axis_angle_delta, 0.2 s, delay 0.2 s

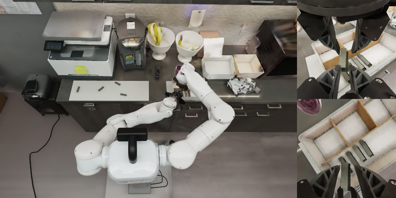R 509 -322 93, 21 -13 -97, -55 -83 -1, 23. L 469 -295 90, 70 -46 -54, -55 -84 -1, 13. Camera -158 -44 1167, 48 -3 -88, -3 -100 2

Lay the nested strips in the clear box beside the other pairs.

right position: -0.1 0.1 -0.1; rotation: 0.89 0.43 -0.12 0.5; gripper: 1.0
left position: -0.1 -0.1 0.0; rotation: -0.35 0.46 -0.82 0.2; gripper: 0.8
